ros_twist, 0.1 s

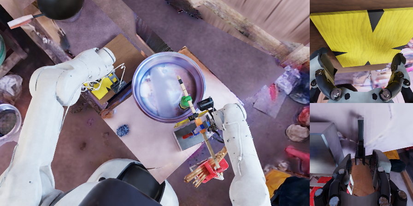R 506 -158 30, -3 1 -100, 82 -57 -3, 40. L 444 431 13, -6 20 -98, -97 22 11, 115. Camera 236 -1 1176, 19 12 -97, 51 -86 0

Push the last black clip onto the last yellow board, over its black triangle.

right_twist: {linear: {x: 0.000, y: 0.001, z: 0.004}, angular: {x: 0.00, y: 0.00, z: 0.00}}
right_gripper: {position: 0.000}
left_twist: {linear: {x: 0.000, y: 0.000, z: 0.000}, angular: {x: 0.00, y: 0.00, z: 0.00}}
left_gripper: {position: 0.116}
